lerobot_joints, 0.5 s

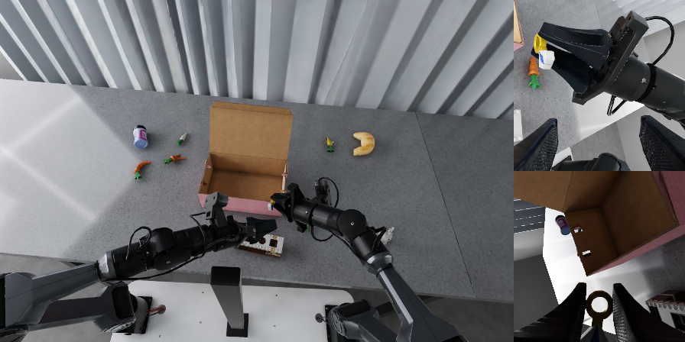R joints 18 64 -41 62 36 21, 259 -93 164, 53 70 -47, -40 -28 -87, 20. L joints -63 68 -49 -15 8 -52, 159 -52 223, 40 -84 -36, -25 -48 84, 63. Camera -100 -31 834, 56 -1 -83, 3 -100 3
{"right_j1.pos": 17.8, "right_j2.pos": 64.4, "right_j3.pos": -41.2, "right_j4.pos": 62.1, "right_j5.pos": 35.8, "right_j6.pos": 20.8, "right_grip.pos": 20, "left_j1.pos": -62.7, "left_j2.pos": 67.8, "left_j3.pos": -48.9, "left_j4.pos": -15.1, "left_j5.pos": 7.9, "left_j6.pos": -52.2, "left_grip.pos": 63}

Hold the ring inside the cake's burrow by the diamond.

{"right_j1.pos": 17.5, "right_j2.pos": 64.9, "right_j3.pos": -41.1, "right_j4.pos": 63.8, "right_j5.pos": 36.4, "right_j6.pos": 19.9, "right_grip.pos": 0, "left_j1.pos": -65.7, "left_j2.pos": 70.9, "left_j3.pos": -45.8, "left_j4.pos": -25.0, "left_j5.pos": -7.7, "left_j6.pos": -63.6, "left_grip.pos": 64}
